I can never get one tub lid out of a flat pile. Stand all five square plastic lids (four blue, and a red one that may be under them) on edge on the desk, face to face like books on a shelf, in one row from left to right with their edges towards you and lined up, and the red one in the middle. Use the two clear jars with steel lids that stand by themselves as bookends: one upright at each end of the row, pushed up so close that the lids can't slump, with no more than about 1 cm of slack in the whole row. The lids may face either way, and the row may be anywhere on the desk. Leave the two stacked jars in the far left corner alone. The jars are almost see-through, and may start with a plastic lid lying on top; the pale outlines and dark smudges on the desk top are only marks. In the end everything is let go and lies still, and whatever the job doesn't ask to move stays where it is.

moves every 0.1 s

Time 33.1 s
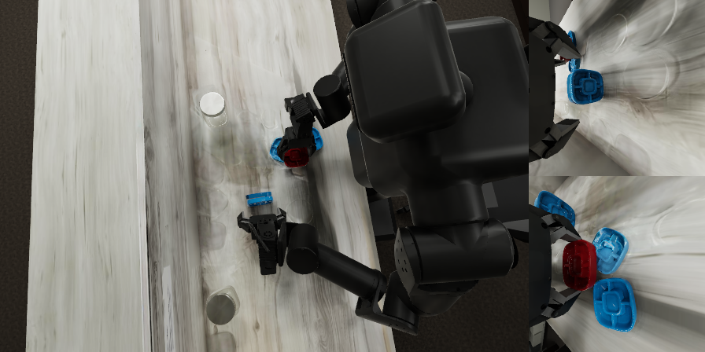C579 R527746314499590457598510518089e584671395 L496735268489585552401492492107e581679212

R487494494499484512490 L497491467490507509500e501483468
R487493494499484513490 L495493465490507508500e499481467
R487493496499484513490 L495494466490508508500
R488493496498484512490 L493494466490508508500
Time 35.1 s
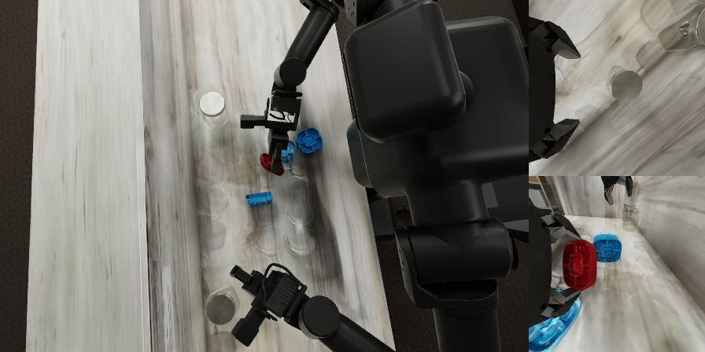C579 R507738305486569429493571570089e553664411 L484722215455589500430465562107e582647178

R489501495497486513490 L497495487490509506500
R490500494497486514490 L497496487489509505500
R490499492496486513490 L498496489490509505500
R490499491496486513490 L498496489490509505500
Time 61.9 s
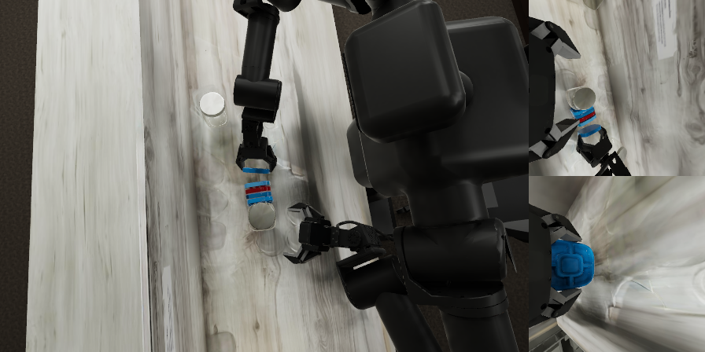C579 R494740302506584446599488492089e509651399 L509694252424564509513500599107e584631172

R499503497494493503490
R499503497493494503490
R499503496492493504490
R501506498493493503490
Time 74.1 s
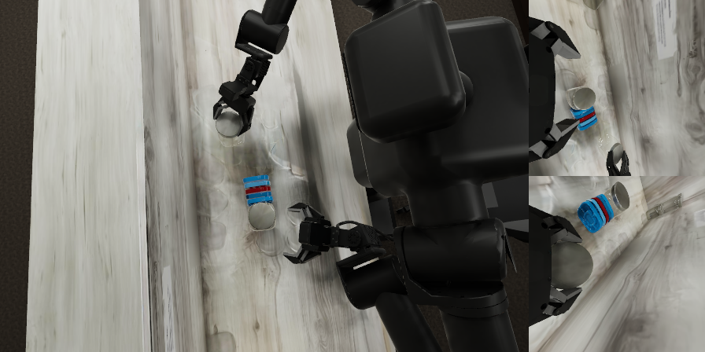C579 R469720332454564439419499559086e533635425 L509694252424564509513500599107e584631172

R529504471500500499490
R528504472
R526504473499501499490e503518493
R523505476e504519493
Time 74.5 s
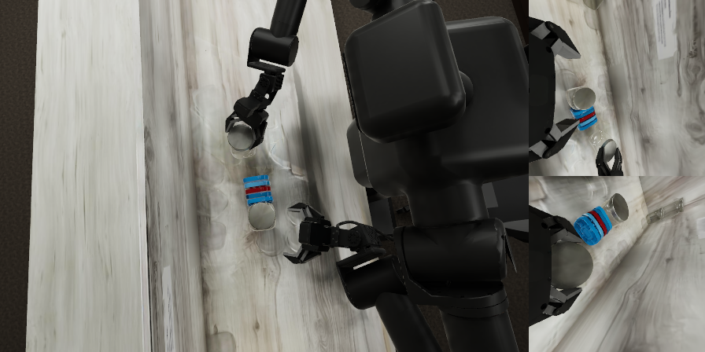C579 R479722320453565440420499560086e533641422 L509694252424564509513500599107e584631172

R520505479
R516504483
R509501490
R508503491499501499490
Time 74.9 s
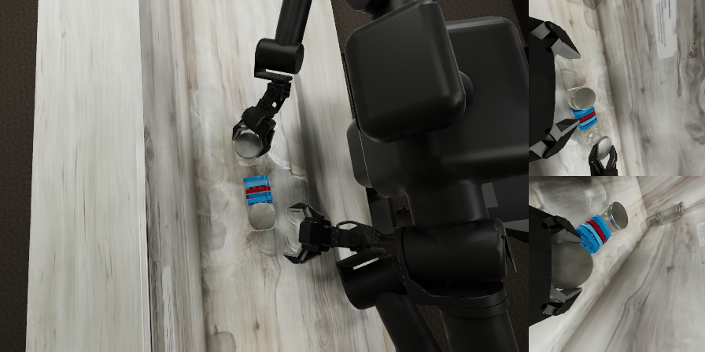C579 R484723315453564439421500561086e533645420 L509694252424564509513500599107e584631172

R506504490
R508505489
R506505493
R505504494
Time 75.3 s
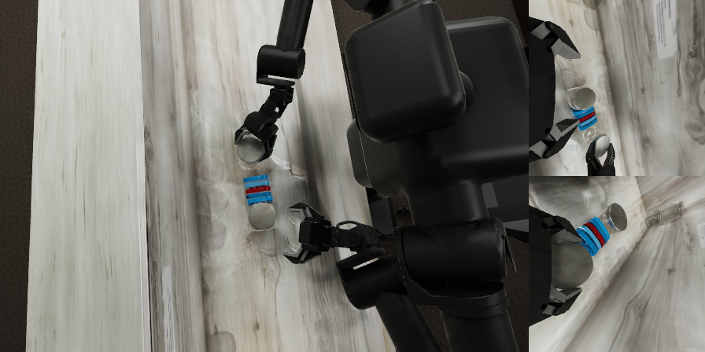C579 R485724312453564439421500561086e533648418 L509694252424564509513500599107e584631172

R505504494
R504503494500501500490
R505504494
R505503495
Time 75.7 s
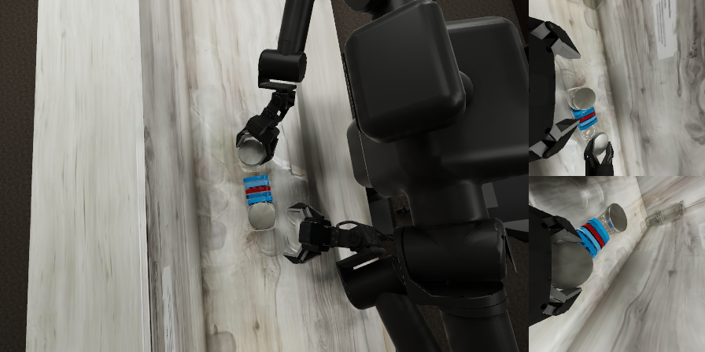C579 R486725310452564440422500562086e533649417 L509694252424564509513500599107e584631172

R503502497
R502501499
hold
hold
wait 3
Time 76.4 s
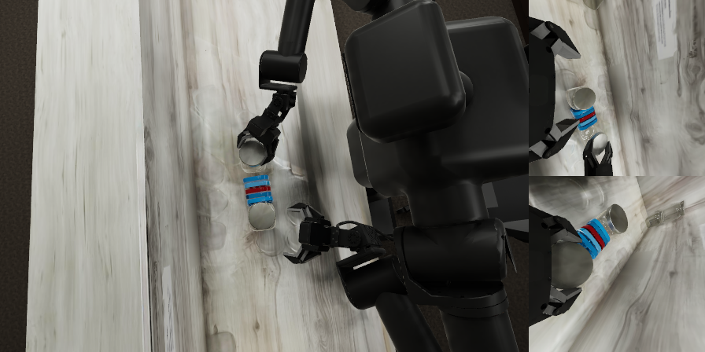C579 R487725309453564440422500562086e532650417 L509694252424564509513500599107e584631172

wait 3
R501504492
R502508484
R502507489
R502503490
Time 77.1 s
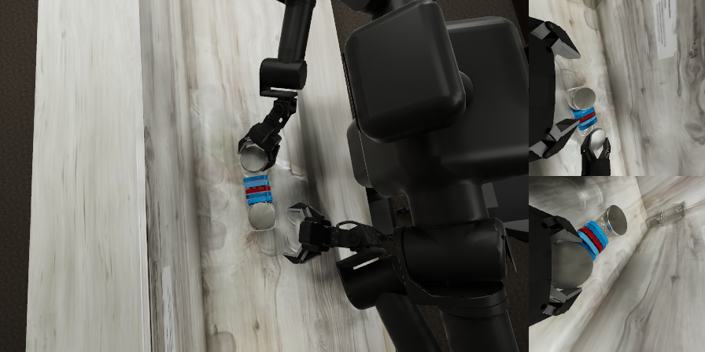C579 R488727305452564440422500562086e532654414 L509694252424564509513500599107e584631172

R501503489
R502502487
R501502491
R501501492
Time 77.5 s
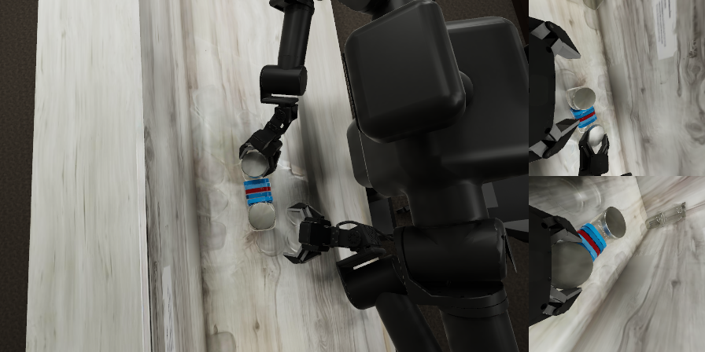C579 R489728301453564440422500562086e531657411 L509694252424564509513500599107e584631172

R500500493
R500500494
R499500494
R500500494
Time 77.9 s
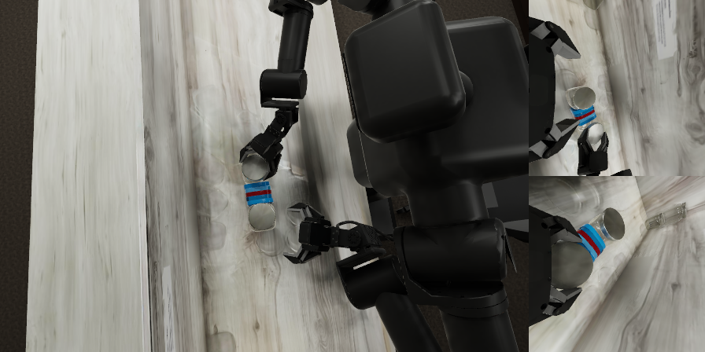C579 R489728298453564440422500562086e530658409 L509694252424564509513500599107e584631172

R500499495
R499500498
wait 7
R500501500
hold
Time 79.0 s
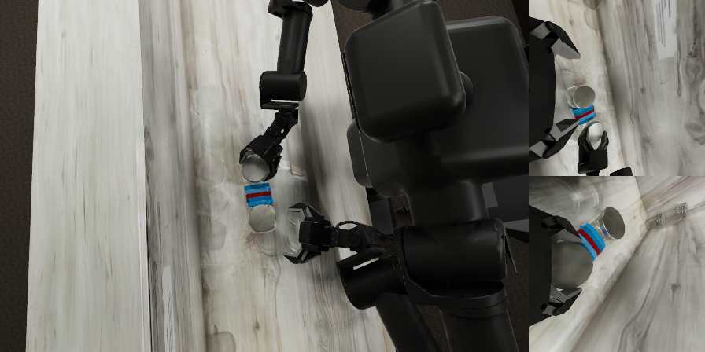C579 R489728297453564440422500562086e530659408 L509694252424564509513500599107e584631172

hold
R501501500
R501501500500500500522
R501501500500500500522
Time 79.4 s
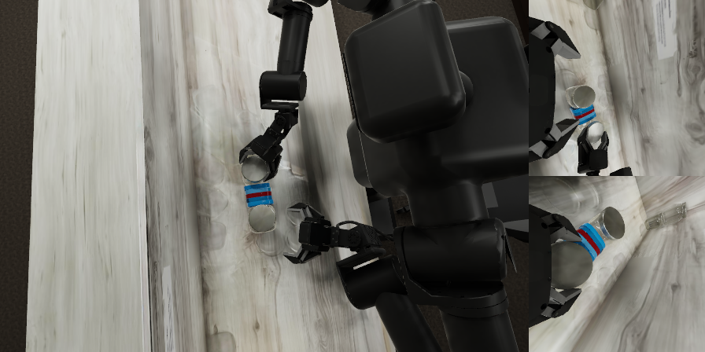C579 R489728297452564440422500562096e530658409 L509694252424564509513500599107e584631172

R504488505500500500517
R508475510500500499505
R508464523
R507459534
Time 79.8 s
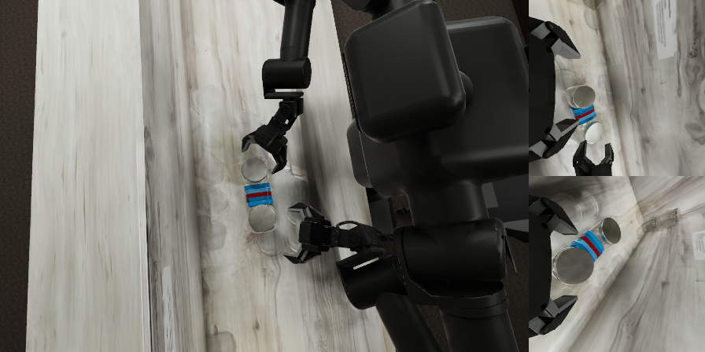C579 R492720301454564439421502562107e531653414 L509694252424564509513500599107e584631172

R507464543
R506469544
R503484528
R501496511
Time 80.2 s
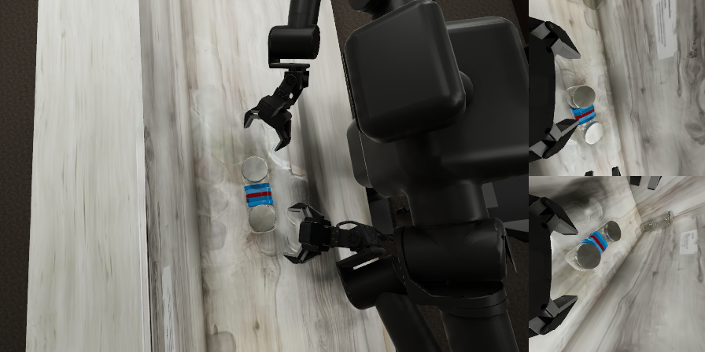C579 R494708316453564440422501562107e537636425 L509694252424564509513500599107e584631172

hold
hold
hold
hold
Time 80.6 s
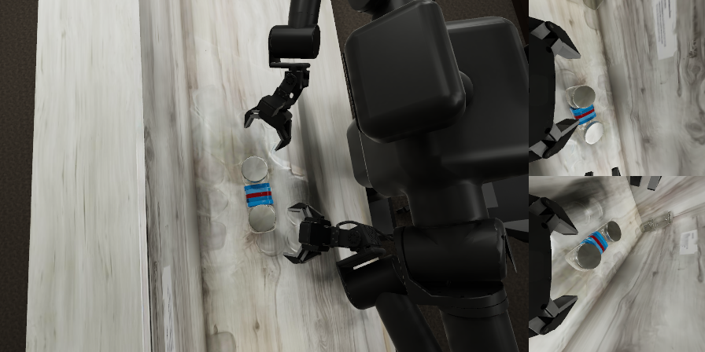C579 R494708316453564440422501562107e537636426 L509694252424564509513500599107e584631172

hold
hold
hold
hold
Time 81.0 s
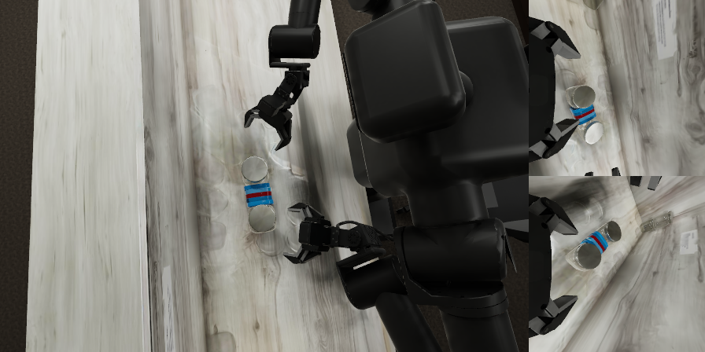C579 R495708316453565440422501562107e537636426 L509694252424564509513500599107e584631172

hold
hold
hold
hold
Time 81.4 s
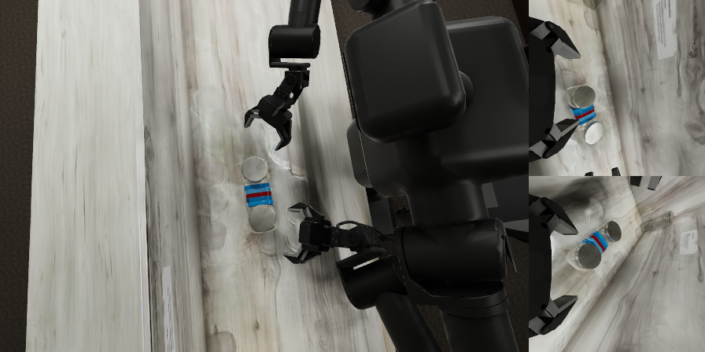C579 R495708316453565440422501562107e537636426 L509694252424564509513500599107e584631172

done
